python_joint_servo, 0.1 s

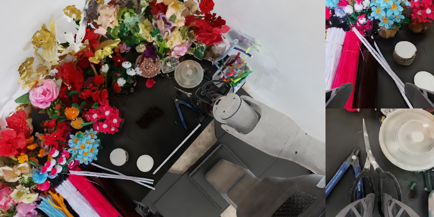R joints -112 -90 79 -94 4 48 -10, 281 -134 78, 40 3 -92, 8 -100 0, 11. L joints 134 -29 -65 -112 -50 -7 30, 223 283 164, 70 -7 -72, -9 -100 0, 61. Camera 305 36 1269, 5 -5 -100, -75 -67 0
right.servo_j([-1.954, -1.569, 1.387, -1.648, 0.075, 0.830, -0.176])
right.gripper.move(0.011)
left.servo_j([2.345, -0.498, -1.130, -1.958, -0.874, -0.130, 0.522])
left.gripper.move(0.061)

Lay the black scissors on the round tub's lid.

right.servo_j([-1.907, -1.538, 1.407, -1.622, 0.086, 0.848, -0.139])
right.gripper.move(0.000)
left.gripper.move(0.062)
